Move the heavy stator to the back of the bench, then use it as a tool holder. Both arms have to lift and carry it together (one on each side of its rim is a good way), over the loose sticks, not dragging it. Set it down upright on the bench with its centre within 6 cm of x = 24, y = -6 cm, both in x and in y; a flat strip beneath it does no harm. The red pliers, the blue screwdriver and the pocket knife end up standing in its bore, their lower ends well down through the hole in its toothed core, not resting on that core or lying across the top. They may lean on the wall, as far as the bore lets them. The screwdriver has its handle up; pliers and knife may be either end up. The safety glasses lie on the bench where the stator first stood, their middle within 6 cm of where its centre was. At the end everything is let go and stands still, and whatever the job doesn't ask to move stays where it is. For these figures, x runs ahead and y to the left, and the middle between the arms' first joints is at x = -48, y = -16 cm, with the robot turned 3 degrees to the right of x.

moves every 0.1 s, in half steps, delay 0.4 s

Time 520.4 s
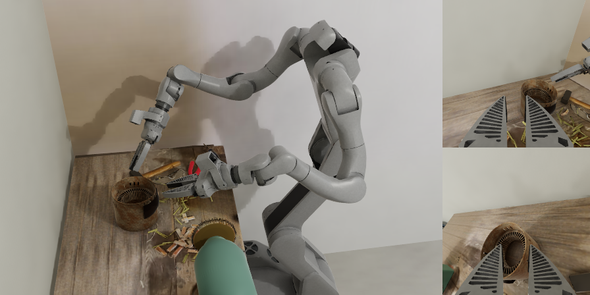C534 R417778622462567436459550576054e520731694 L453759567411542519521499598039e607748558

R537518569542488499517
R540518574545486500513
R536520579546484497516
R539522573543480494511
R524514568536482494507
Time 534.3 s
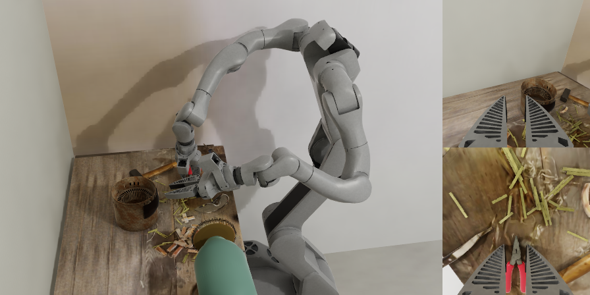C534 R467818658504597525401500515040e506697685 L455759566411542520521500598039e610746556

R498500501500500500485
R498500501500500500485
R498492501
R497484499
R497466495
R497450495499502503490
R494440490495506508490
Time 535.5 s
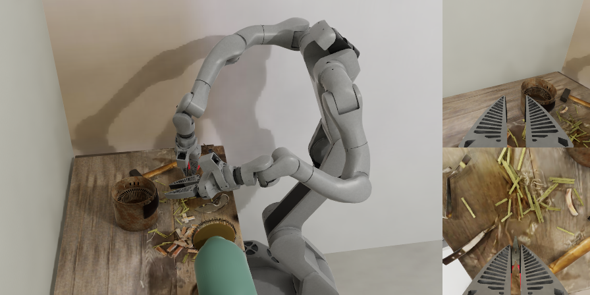C534 R466808655501597523402497518017e504689688 L455759566411542520521500598039e610746556

R471436480485518521490e493434538
R451426467482518528490
R444416457478520533490
R441410445474522533490
R434406437469524534490
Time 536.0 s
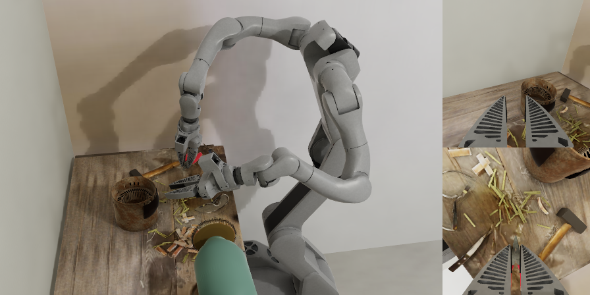C534 R461793651487598514406484531017e501678698 L455759566411542520521500598039e610746556

R432408434466526533490
R433414431463524531490
R432418430462524529490
R432424430459524528490
R432430427458522527490
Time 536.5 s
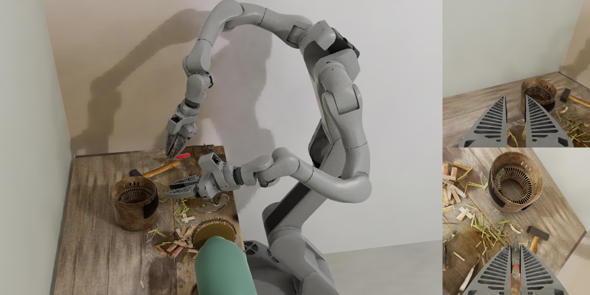C534 R447773638462592498422468553017e501666708 L455759566411542520521500598039e610746556

R430438426459518526490
R429442424458518524490e496526498
R431458425456516521490e494536490
R431470425458514520490
R445494440465510515490
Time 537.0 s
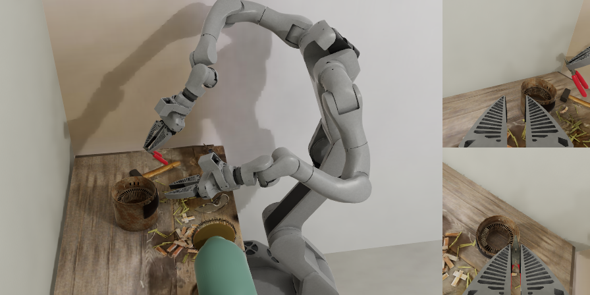C534 R429753619437575479442474577017e501666715 L455759566411542520521500598039e610746556

R459512450470508512490
R475518468480504506490
R487522482488502503490
R493512493
R501510497e500498496
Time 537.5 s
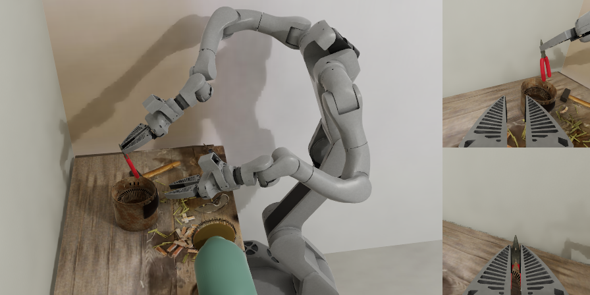C534 R411743602422551464456494589017e499676713 L455759566411542520521500598039e610746556

Re500492496
hold
hold
hold
hold
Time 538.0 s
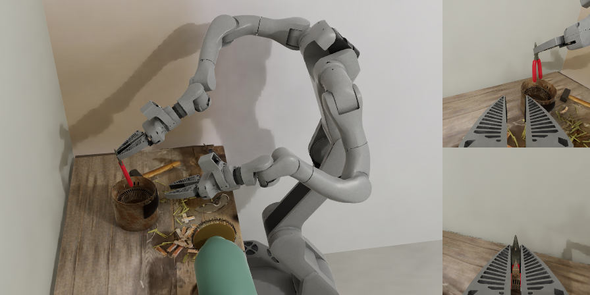C534 R409746598420547462457500590017e499682711 L455759566411542520521500598039e610746556

hold
hold
R500510500
R500518500
R500544500
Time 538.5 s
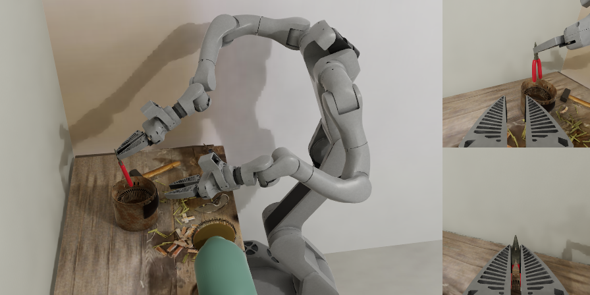C534 R409746598420546462457500590017e499682711 L455759566411542520521500598039e610746556

R500564500
R503590501
R502600499
R503606498
R503604498
R506592498
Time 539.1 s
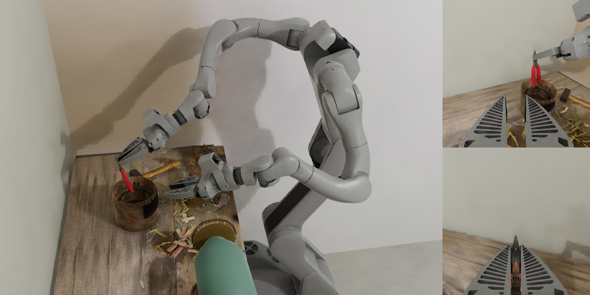C534 R409755598420546462457500590017e500687709 L455759566411542520521500598039e610746556

R506580498
R503558498
R503546498e516544492
R502528499e511532495
R504522502
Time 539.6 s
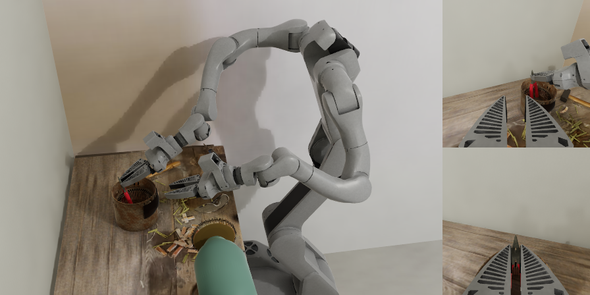C534 R408778598420546462457501590017e503702705 L455759566411542520521500598039e610746556

R501510502502500499514
R500504500502500499512
R502504499500500500511
hold
hold
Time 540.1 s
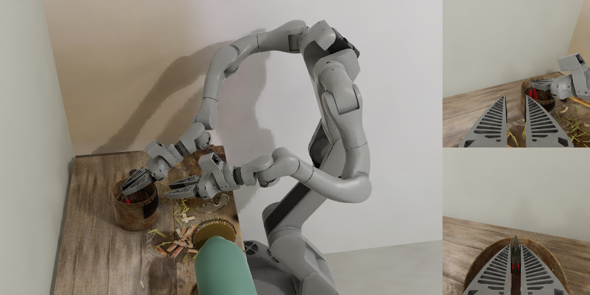C534 R409786598420546462457501590017e505709704 L455759566411542520521500598039e610746556

hold
hold
hold
hold
hold
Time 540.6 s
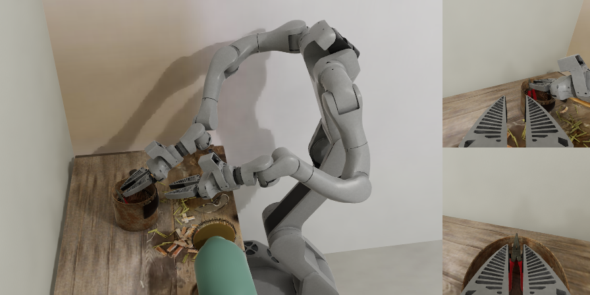C534 R409787598420547462457501590027e505709704 L455759566411542520521500598039e610746556

hold
R507490503
R514482508
R531454516500500500509
R545434526501500502509
R569432542502500496507
R588444558505500490500
R600478572516500473500
R602506580525498461500
R603512577527496457500
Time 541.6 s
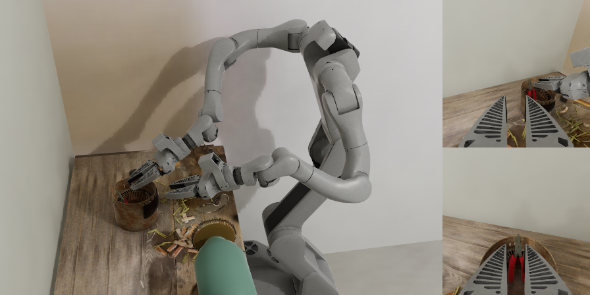C534 R418778601421547462457501590035e503702711 L455759566411542520521500598039e610746556

R602520580528496454500
R599526577526496455500
R599530575526496455500
R601538573525496453500e500452493
R597540571525494453500e499460484
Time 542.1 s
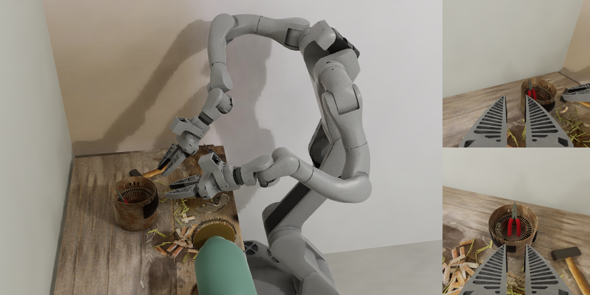C534 R445778619440575471456499590037e500684723 L455759566411542520521500598039e610746556

R592546570526494455500
R590552568523494455500
R576556556520496461500
R560556543517498468500e495518458
R540542527512498478500e497508462
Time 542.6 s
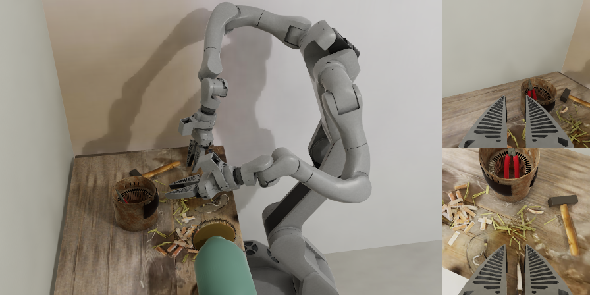C534 R472788637478597490452498588037e500675723 L455759566411542520521500598039e610746556

R523524514506498487500
R514514508502498492500
R510508508
R508504505
R506504506
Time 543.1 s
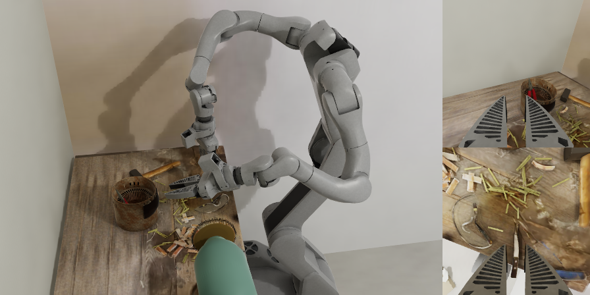C534 R485799648505600503449500586037e499678715 L455759566411542520521500598039e610746556

R506504506
R504504507
R503502505
hold
hold
hold
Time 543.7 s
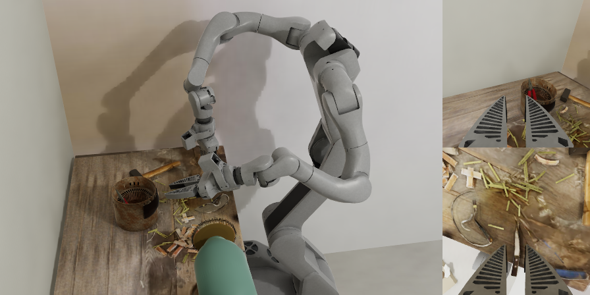C534 R487800648507600504449501586037e499679714 L455759566411542520521500598039e610746556

hold
R503512501
R503524501500502500500
R500550504
R499572506501504502500
R502570503
R502560499
R501542497
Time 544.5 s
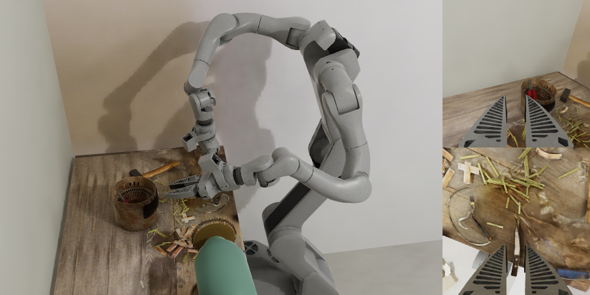C534 R488803649508600504449501586037e499681714 L455759566411542520521500598039e610746556

R500528500
R497516499
R494510499
R494504499
R494502499
